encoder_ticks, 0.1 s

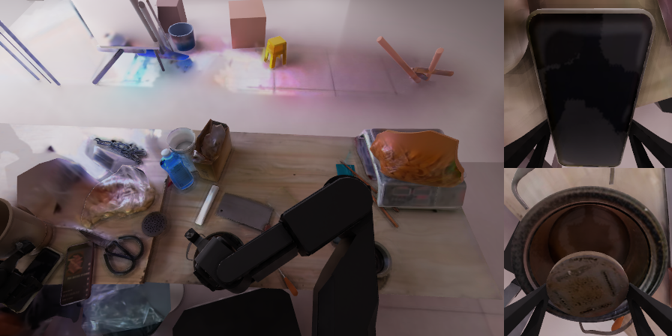R joints -96 23 96 -130 -107 -68 72, 416 -54 108, 2 2 -100, 62 -78 0, 78. L joints 99 -74 -115 75 87 -34 -73, 505 517 47, -2 1 -100, -57 -82 1, 77. Torso joints 140. Base. Camera 354 -120 745, 46 -12 -88, -24 -97 1
958,2305,3135,569,829,1278,2869,78,3171,1211,743,2904,3035,1666,1215,77,140,0,0,2048

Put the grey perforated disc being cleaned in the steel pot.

965,2277,3155,588,814,1255,2838,60,3171,1211,745,2904,3035,1666,1216,60,140,0,0,2048
